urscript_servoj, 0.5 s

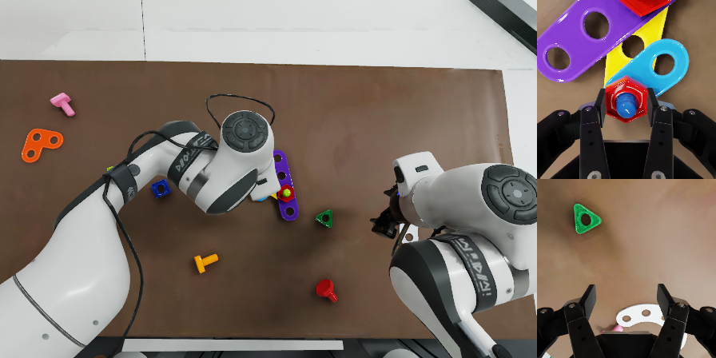R joints 8 -4 6 -129 0 125 -44, 489 -273 132, 0 0 -100, 87 -50 0, 74. L joints -14 35 -28 -90 17 121 71, 587 34 43, -1 -2 -100, -91 40 0, 44. Camera 459 14 760, 15 -2 -99, 0 -100 2
servoj([0.1383, -0.0753, 0.1104, -2.2479, 0.0033, 2.1733, -0.7739]) # right
rq_move(40) # right
servoj([-0.2416, 0.6120, -0.4858, -1.5634, 0.2929, 2.1047, 1.2401]) # left
rq_move(127) # left

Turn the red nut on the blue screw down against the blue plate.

servoj([-0.0914, 0.6833, -0.6822, -1.5440, 0.4643, 2.0556, 2.4193]) # left
rq_move(243) # left
